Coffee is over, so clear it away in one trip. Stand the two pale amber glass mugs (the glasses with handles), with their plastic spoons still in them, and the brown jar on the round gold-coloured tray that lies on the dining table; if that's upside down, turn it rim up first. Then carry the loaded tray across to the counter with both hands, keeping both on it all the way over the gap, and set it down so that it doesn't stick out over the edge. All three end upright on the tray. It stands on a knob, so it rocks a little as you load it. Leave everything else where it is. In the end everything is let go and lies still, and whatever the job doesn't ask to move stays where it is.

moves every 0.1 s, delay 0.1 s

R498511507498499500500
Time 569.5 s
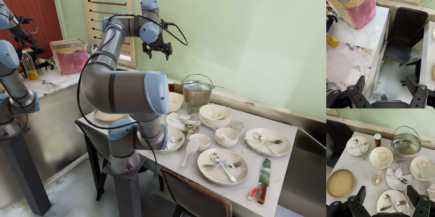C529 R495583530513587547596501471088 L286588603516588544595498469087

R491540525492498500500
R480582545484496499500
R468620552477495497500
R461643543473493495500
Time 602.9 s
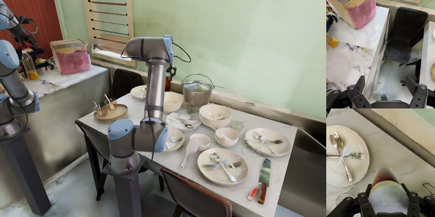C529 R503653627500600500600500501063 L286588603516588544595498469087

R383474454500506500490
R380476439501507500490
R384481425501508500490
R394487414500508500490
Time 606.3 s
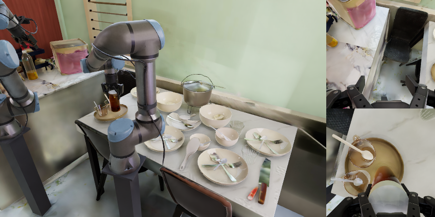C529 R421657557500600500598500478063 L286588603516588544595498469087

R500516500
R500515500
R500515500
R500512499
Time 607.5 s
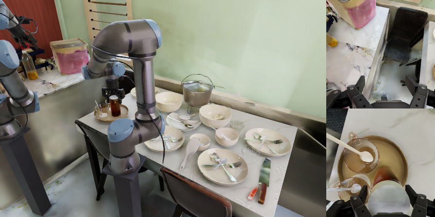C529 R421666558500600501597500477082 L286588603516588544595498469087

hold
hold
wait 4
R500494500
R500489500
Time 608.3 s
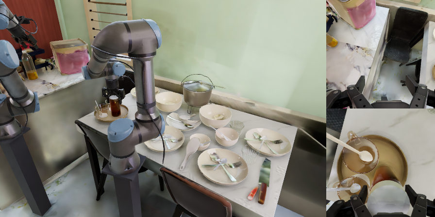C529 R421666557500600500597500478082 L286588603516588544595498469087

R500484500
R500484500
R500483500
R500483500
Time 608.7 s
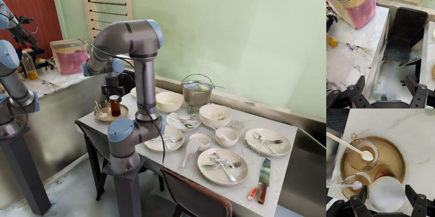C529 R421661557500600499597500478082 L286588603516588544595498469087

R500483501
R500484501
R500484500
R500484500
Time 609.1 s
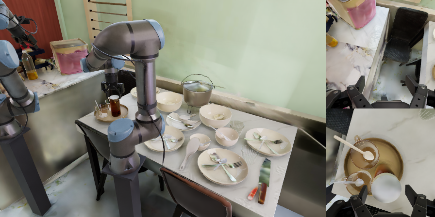C529 R421655557500600499597500478082 L286588603516588544595498469087

R499483500501500502500
R499484500502501503500
R499485500503503508500
R499486501505504512500
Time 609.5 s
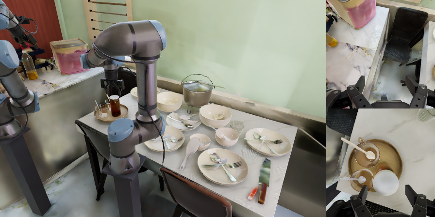C529 R421650557497600501597503477082 L286588603516588544595498469087

R499485501506505516500
R499484500507505518500
R499484500507506519500
R499484500507506519500
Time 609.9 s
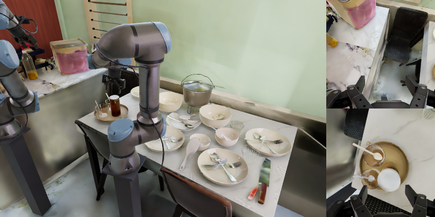C529 R420644558478597509593524472082 L286588603516588544595498469087

R499484500507506519500
R499483500506506519500
R499483500506506519500
R499483501507507518500
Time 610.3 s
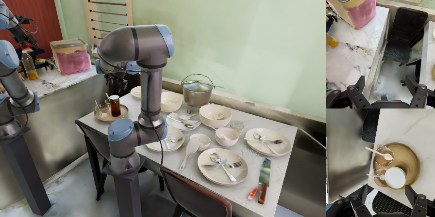C529 R420639558456588519582548468082 L286588603516588544595498469087

R500485500507506517500
R500486500506505515500
R500492500503503509500
R500497500501501504500
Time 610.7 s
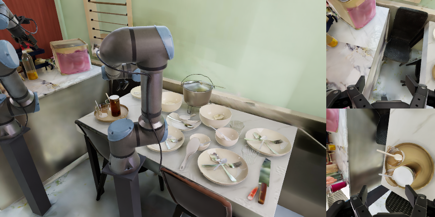C529 R420633558441576529568566467082 L286588603516588544595498469087

hold
hold
hold
hold
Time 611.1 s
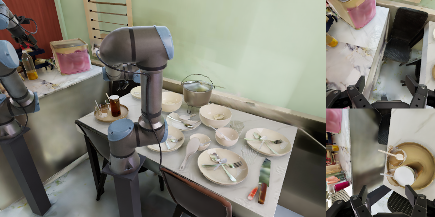C529 R420633558440574530567567467082 L286588603516588544595498469087

R509513500
R531545497500500499500
R558582487
R572600471
R567590460
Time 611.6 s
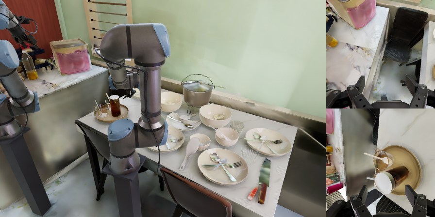C529 R433651556441575530567566467082 L286588603516588544595498469087

R545560465
R521527481
R504506495
hold
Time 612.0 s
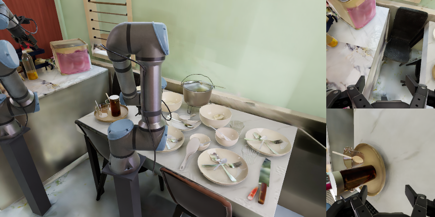C529 R448671545441575530567566467082 L286588603516588544595498469087

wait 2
L502502502
L509506506497502498500
L521514513494503496500
L534522519490505495500
L547530523487506495500
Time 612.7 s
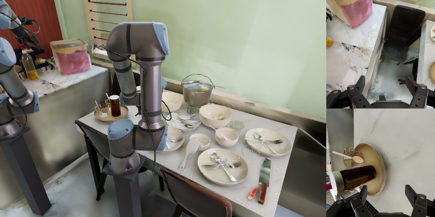C529 R448671545441575530567566467082 L291591606520590539594494467087

L560538523484508495500
L573547520482509496500
L586557514481509499500
L596565505480509502500
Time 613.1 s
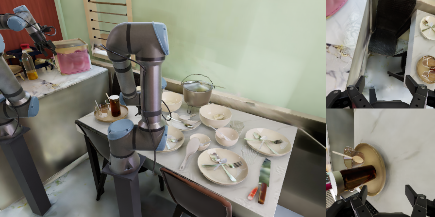C529 R448671545441575530567566467082 L314606613528594518590481461087

L603572493480510504500
L605577479480510506500
L602580466482510509500
L595581455484509511500
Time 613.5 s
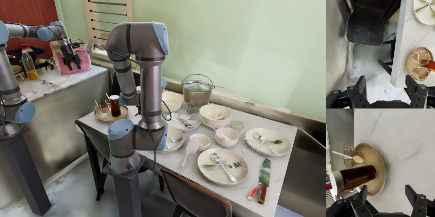C529 R448671545441575530567566467082 L351632610523597490586475456087

L584577448487509511500
L570570445490508511500
L556559449492507510500
L539545459495505508500
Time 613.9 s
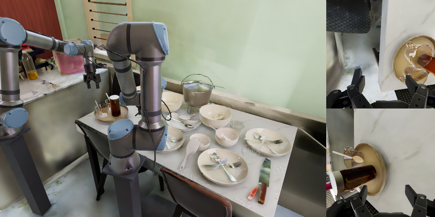C529 R448671545441575530567566467082 L380659591507596473584479450087

L524528474497503505500
L510512488
L503503497
hold
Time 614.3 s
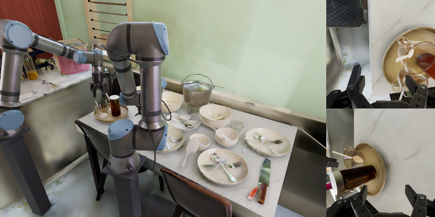C529 R448671545441575530567566467082 L388669582500595469583483448087

hold
hold
R497504501500500501460 L500506498500500500460
R494509503500500501460 L500511497500500500460
R491512504500500501460 L500516495500500500460
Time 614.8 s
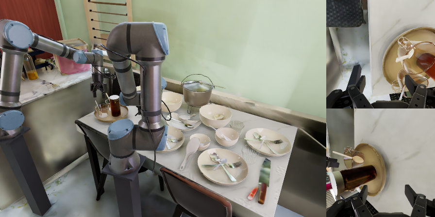C529 R447672546440574530567567467072 L388670582500595469583483448077

R490512504500500500464 L500516495500500500460
R490512504500500500481 L500516494500500500474
R491513504499500500486 L500515495500500500483
R491513504 L500515495
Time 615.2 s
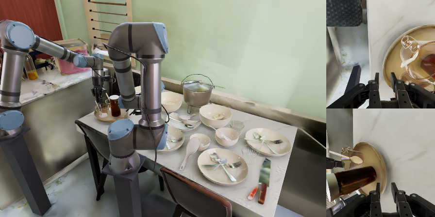C529 R444676547440574530567567468027 L388675580500595469583483447028

R491512504 L500515495
R491512505 L500515494
R492511504 L500514495
R494509503 L500511496
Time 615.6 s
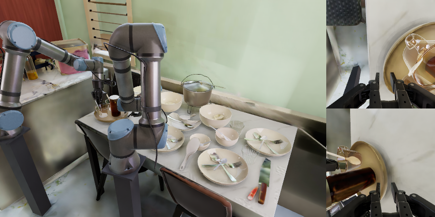C529 R440680549440574530567567467027 L388681578500595470583483447027

R494507503 L500508497
R495507503 L501507497
R494508504 L501507497
R497505503 L500505498
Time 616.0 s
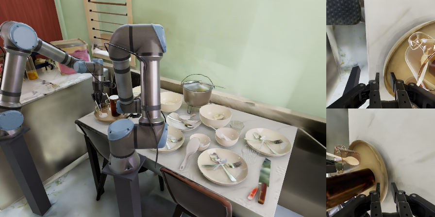C529 R438683550440574530567567467027 L388684577500595470583483447027

R497505502 L500502499
R497505502
R496506502
R497504502500500500473 L500500500499500500473
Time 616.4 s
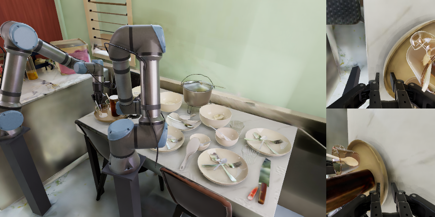C529 R437684550440574530567567467027 L388684577500595469583483447027

R499502501500500500473 L500500500499500500473
R500501501500500500475 L500500500500500500475
R500501500500500500490 L500500501500500500491
R500500500500500500490 L501500500500500500494
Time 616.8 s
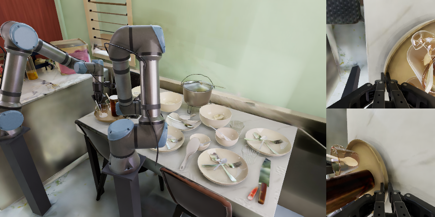C529 R437685551440574530567567467011 L388684577500595469583483448006

R500500500500500500490 L501500500500500500494
L500500500500500500494
L500500500
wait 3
R500497500 L500497500
R500493500 L500493500
R500490501 L500489500
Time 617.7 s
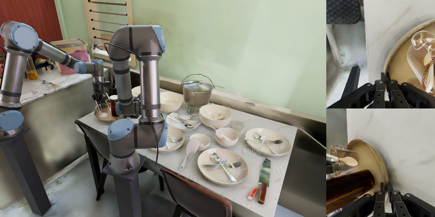C529 R437685551440574529567567467011 L388684577500595469583483448005

R500489501 L500488500
R500489501 L500488500
R500489501 L501488500
R500493501 L501492500
